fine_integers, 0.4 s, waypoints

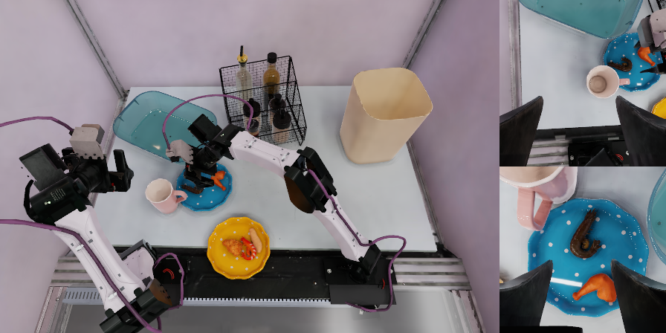R 278 183 90, -10 67 -74, 99 11 -3, 69. L 186 354 290, 81 -7 -58, -8 -100 1, 86. Camera -198 -23 943, 52 4 -86, 1 -100 -4
27776,18344,8970,-16794,-18513,-6147,6892,18562,35403,28977,27532,-1017,14235,8560

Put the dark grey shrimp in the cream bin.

27038,19729,8970,-15995,-18687,-6371,6906,18545,35369,28985,27499,-1036,14366,8560
